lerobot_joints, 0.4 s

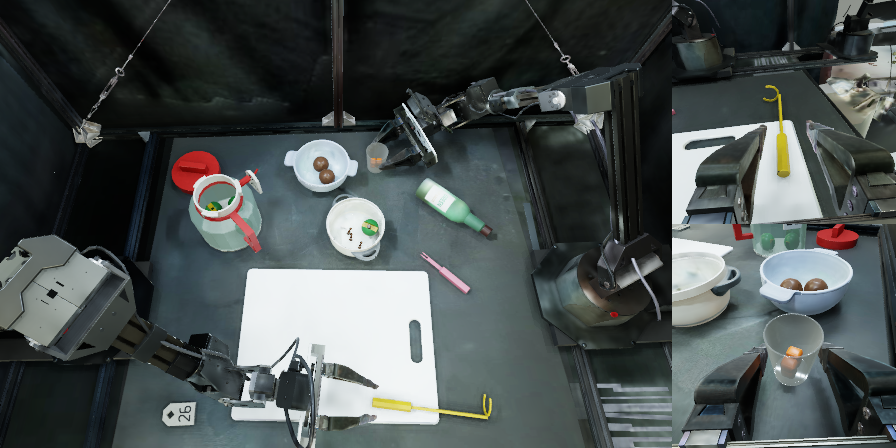R joints -65 43 7 82 75 -139, 319 -87 34, -36 89 -28, 93 38 0, 44. L joints -29 30 35 -25 -62 11, -182 -37 89, -13 -99 -9, -99 14 -1, 36. Camera -223 11 811, 44 0 -90, -3 -100 -1
{"right_j1.pos": -65.4, "right_j2.pos": 43.0, "right_j3.pos": 7.4, "right_j4.pos": 82.2, "right_j5.pos": 74.9, "right_j6.pos": -138.9, "right_grip.pos": 70, "left_j1.pos": -28.6, "left_j2.pos": 30.1, "left_j3.pos": 35.2, "left_j4.pos": -24.5, "left_j5.pos": -62.4, "left_j6.pos": 11.4, "left_grip.pos": 57}

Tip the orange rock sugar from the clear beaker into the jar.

{"right_j1.pos": -65.2, "right_j2.pos": 39.2, "right_j3.pos": 8.6, "right_j4.pos": 81.6, "right_j5.pos": 75.0, "right_j6.pos": -136.4, "right_grip.pos": 0, "left_j1.pos": -28.6, "left_j2.pos": 30.1, "left_j3.pos": 35.2, "left_j4.pos": -24.5, "left_j5.pos": -62.4, "left_j6.pos": 11.4, "left_grip.pos": 58}
